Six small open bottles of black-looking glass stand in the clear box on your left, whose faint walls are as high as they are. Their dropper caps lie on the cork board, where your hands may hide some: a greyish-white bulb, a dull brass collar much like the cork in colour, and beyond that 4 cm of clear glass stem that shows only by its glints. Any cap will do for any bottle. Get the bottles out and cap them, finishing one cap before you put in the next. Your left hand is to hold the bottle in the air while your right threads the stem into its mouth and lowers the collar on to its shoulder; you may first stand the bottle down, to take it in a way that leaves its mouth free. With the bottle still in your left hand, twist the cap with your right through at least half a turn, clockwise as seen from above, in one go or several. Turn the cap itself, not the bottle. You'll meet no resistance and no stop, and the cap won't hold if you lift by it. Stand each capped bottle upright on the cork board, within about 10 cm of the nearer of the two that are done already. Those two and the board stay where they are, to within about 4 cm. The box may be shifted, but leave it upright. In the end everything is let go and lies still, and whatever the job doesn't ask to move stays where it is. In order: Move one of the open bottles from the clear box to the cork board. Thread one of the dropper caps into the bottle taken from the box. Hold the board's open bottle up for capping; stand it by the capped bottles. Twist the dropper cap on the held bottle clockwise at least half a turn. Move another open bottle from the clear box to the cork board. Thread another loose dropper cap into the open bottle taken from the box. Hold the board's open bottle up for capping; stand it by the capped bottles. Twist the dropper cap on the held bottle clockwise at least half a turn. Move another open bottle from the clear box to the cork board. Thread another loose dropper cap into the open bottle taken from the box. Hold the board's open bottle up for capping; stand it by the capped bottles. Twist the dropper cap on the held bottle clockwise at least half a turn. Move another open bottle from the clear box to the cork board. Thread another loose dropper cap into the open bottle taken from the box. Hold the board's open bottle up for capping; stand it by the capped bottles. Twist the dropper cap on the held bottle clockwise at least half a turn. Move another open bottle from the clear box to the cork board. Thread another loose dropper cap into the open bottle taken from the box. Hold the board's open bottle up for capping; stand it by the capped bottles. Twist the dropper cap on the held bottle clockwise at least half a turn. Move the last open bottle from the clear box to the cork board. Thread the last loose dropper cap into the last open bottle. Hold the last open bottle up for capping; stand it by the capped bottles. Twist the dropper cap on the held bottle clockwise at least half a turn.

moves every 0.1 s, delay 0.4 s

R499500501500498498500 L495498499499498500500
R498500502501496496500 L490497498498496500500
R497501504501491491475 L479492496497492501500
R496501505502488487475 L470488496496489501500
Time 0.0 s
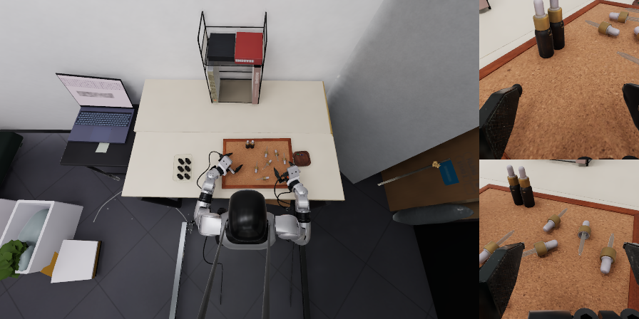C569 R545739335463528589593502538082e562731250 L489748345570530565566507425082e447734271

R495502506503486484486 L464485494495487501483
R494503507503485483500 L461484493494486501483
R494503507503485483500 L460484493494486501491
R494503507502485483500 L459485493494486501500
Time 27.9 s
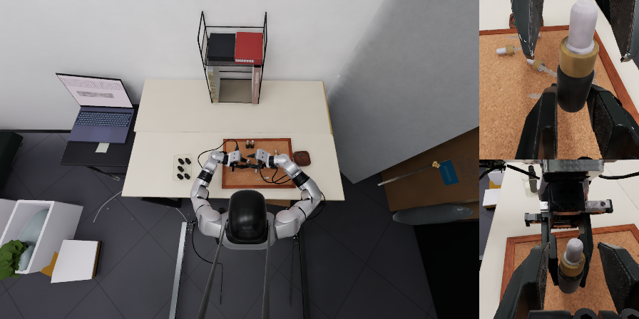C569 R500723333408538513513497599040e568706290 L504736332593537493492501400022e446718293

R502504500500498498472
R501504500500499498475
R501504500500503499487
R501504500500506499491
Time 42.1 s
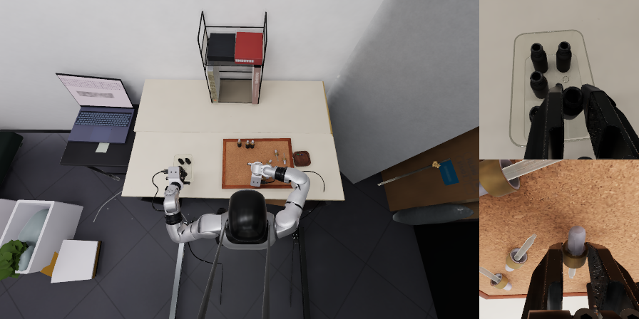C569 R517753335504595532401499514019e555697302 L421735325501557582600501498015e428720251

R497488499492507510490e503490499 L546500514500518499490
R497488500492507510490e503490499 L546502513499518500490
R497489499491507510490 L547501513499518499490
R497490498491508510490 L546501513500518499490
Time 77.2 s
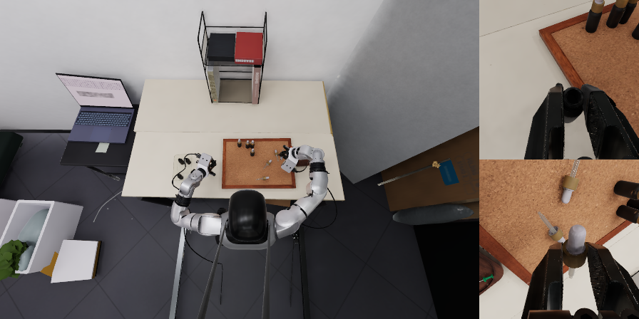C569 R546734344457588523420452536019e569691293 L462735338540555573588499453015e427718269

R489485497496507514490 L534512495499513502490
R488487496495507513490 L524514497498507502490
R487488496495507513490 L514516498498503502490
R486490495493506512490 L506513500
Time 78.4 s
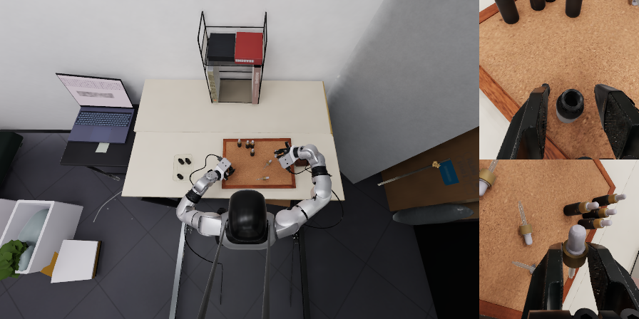C569 R536724341431570519456439566019e573691289 L483747333558559556570500428038e431721273

R484490495488503509490 L501511502510517489500
R485490495488503509490 L501510501509515491500
R485490494488503509490 L500509500508513492500
R485490495487503509490 L501504500506508495500
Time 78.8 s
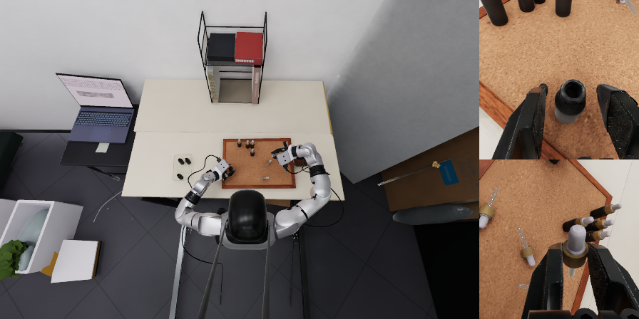C569 R531721339426566513465447577019e572690290 L483750333568552552561498421040e431721271

R485490495487503509490 L501501501504505497500
R485490495487504509490 L502498501503502498460
R485490494488504509490 L502498501502501498460
R485489494488503509490 L503497501501501499474
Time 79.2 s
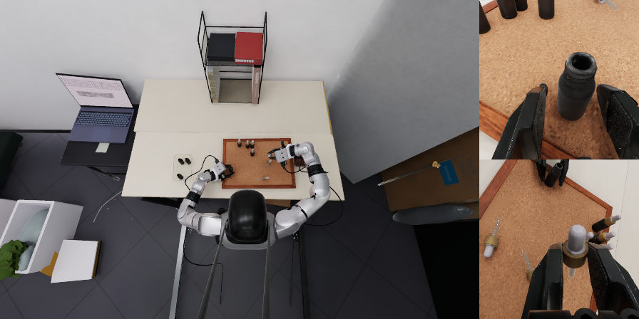C569 R526719338421560507474456586019e572690290 L482755333581540543547499412040e433724270

R486489495488503509490 L503497501501501499479
R486488496488503509490 L503494501501501499479
R485488495488503509490 L504490501501502499479
R485488495488504509490 L508480501501506499490
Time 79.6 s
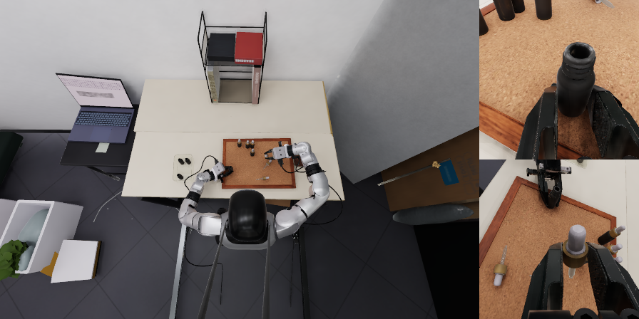C569 R522717336416554502482467593019e571690291 L482755333583537542545500411022e433724271

R485488495488504509490 L513471501501510499490
R484488495488503509490 L520465501501516498490
R485488495488503509490 L525465499500520498490
R481489496491502508490 L528472498499521498490
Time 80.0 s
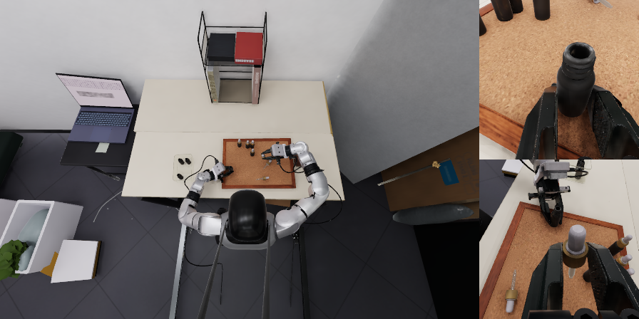C569 R518714335411546499489480597019e571690292 L483755333583538540543500410022e433724272

R480491496493502506490 L527480497498519499490
R483493497496501504490 L522487497498514499490
R485494497498500503490 L518491498499511499490
R485494498 L517494499499510500490
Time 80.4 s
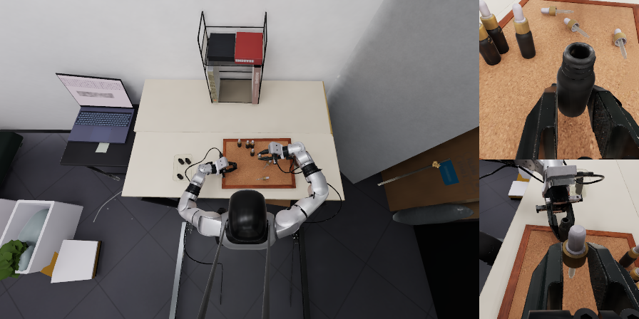C569 R513712333407538498495494600019e570690292 L489743333590537524525503403022e434720279

R486495498 L516494501500509500490
R488495499 L513494501501507500490
R490495499 L510495501501506499490
R492495499 L508494501501505499490
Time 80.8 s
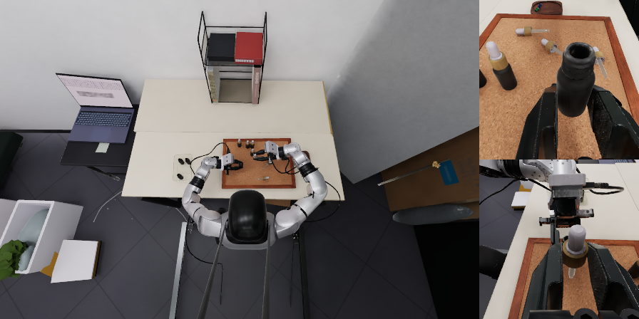C569 R507711333406534497497499600019e569691293 L497738332593536507507500400022e438718286

R492496498 L508494501501504499490
R491496498 L509494501501505499490
R491496498 L511493501501505499490
R493496498 L509494501501504500490
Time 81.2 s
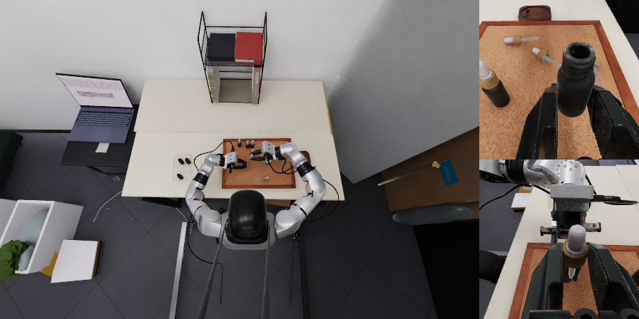C569 R504710333406534497497499600019e568691294 L501737332593537499499500400022e441717290

R495496498 L505495501
R496496499 L503496501
R497495499 L503496501
R498495499 L503495501
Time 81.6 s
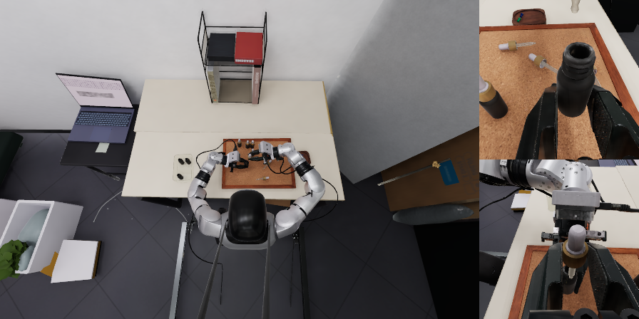C569 R502711333406534497497499600019e567691295 L503737332593537494494500400022e443717292

R499496499 L503495501
R499496500 L502496501
R499497500 L501498501
R499498500
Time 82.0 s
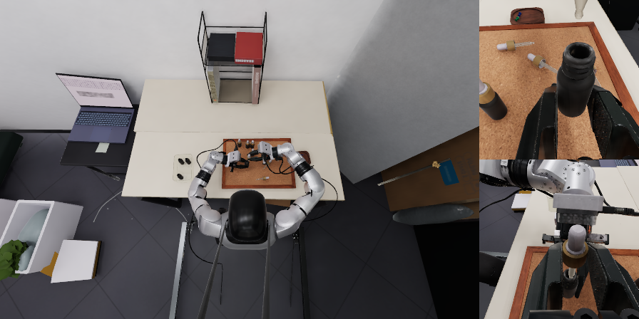C569 R501711332406534497497499600019e567691295 L504737332593537493493500400022e444716293

hold
hold
hold
R499501499
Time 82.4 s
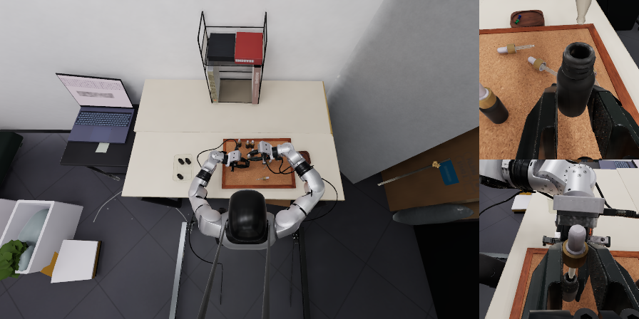C569 R501710332406533497496499600019e567691295 L504736332593537493492501400022e444716293

R498502499501500501490
R497505499502500501490
R498508500
R498507500502500500490
R499508500
R500510500
R501510500
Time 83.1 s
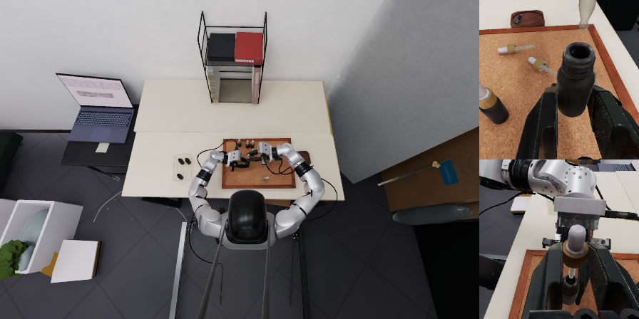C569 R500710332405532497497498600019e567691295 L504736332593537493492501400022e444716293

R501511500
R501512500
R501511500
R501511501
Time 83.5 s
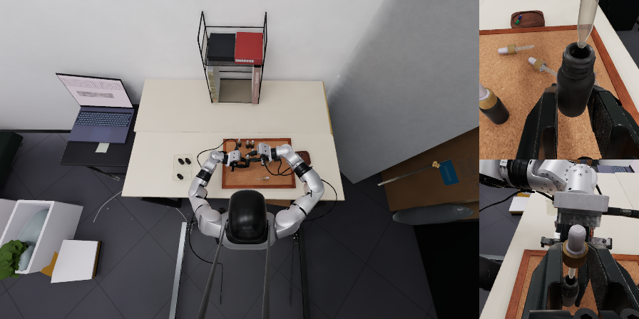C569 R499712332405531498496496600019e567693295 L504736332593537493492501400022e444716293

R501511501
R501511501
R501512500
R501513501
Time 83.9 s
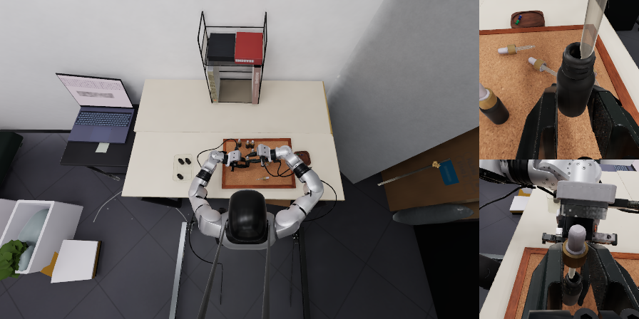C569 R499714332405531497496496600019e567694295 L504736332593537493492501400022e444716293

R501512501
R501511501
R502511500
R502511500
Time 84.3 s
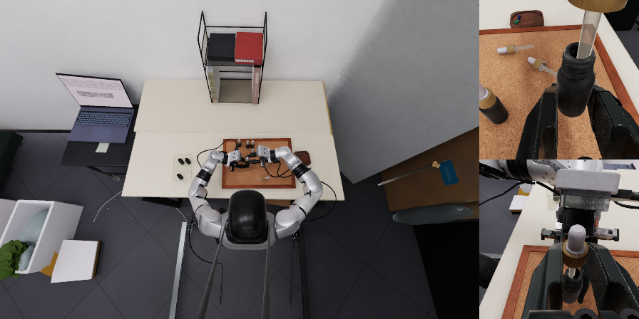C569 R499717332405531497496496600019e567695295 L504736332593537493492501400022e444716293

R501512500
R501513500
R501512500
R501511500
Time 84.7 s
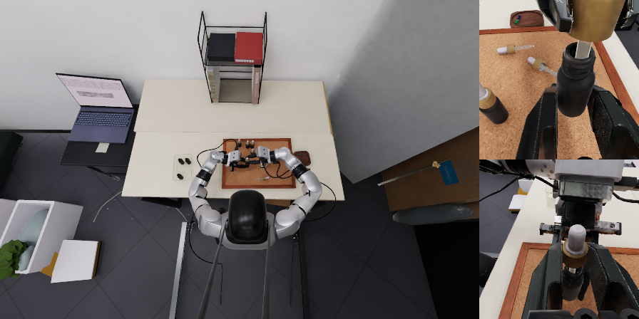C569 R499719332405531498496496600019e566697295 L504736332593537493492501400022e444716293

R501512500
R501512500
R501511499
R501510499
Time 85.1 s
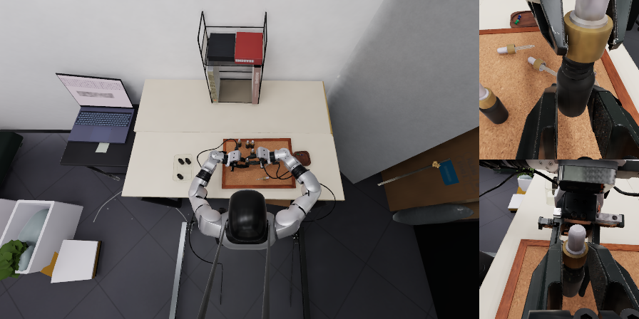C569 R499722332405531498496496600019e566698295 L504736332593537493492501400022e444716293

R501508499
R501507500
R501506500
R501505499
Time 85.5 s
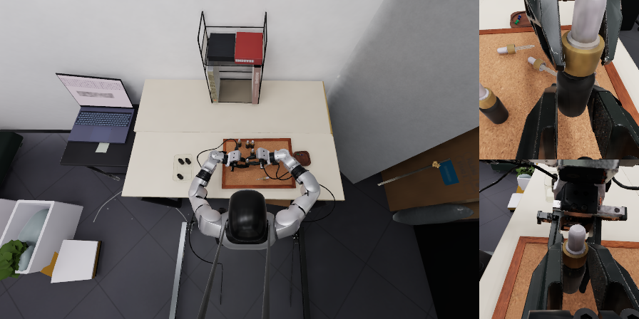C569 R499724332405531498497496600019e566700295 L504736332593537493492501400022e444716293

R501505499
R501505499
R500504499
R500503499
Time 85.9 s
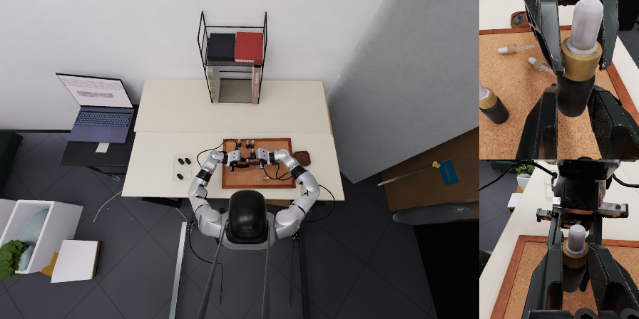C569 R499725333405531498497496600019e565700295 L504736332593537493492501400022e444716293

R500503499
R500502499
hold
hold
